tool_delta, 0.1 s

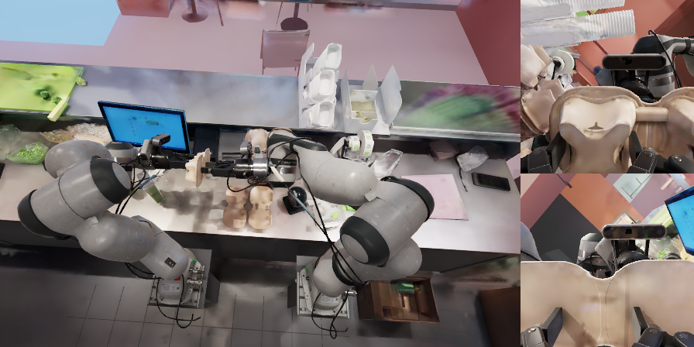R -189 867 485, -100 1 3, 3 73 69, 72. L -215 908 533, 100 1 -5, -3 -71 -70, 66. Camera 1250, 1 88 47, 100 -2 0

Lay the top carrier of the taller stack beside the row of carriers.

R509501504499504497499 L506502499499500501501
